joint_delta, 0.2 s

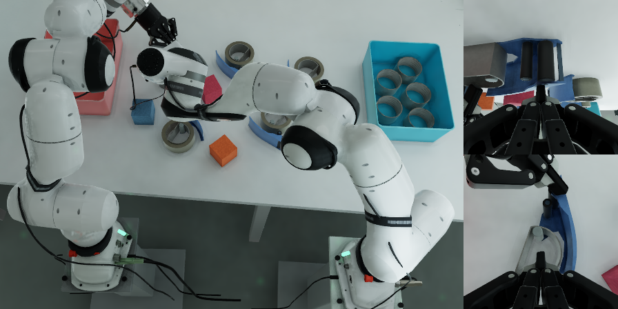R joints 46 49 14 -69 -46 130 81, 515 256 63, 49 7 -87, 3 -100 -6, 0. L joints -6 37 3 -85 -43 94 -48, 613 237 72, -33 -66 -67, 89 -45 0, 0. Camera -246 -4 1195, 40 2 -92, 8 -100 1

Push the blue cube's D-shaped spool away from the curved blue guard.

R510548493551495506503499 L499503500494499507501500
